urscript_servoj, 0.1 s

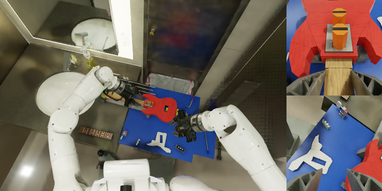R joints -66 30 76 -125 56 -3 68, 285 -198 221, 12 51 -85, 93 25 28, 28. L joints -6 -72 30 -49 -69 -6 -72, 494 -46 74, -21 -68 -70, -95 30 0, 35. Camera 40 -39 1083, 44 -2 -90, -2 -100 1
servoj([-1.1570, 0.5313, 1.3318, -2.1740, 0.9737, -0.0476, 1.1840]) # right
rq_move(171) # right
servoj([-0.1103, -1.2610, 0.5177, -0.8615, -1.2096, -0.1016, -1.2594]) # left
rq_move(150) # left

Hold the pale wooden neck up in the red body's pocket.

rq_move(169) # right
servoj([-0.1203, -1.2514, 0.5144, -0.8794, -1.2133, -0.0916, -1.2541]) # left
rq_move(255) # left
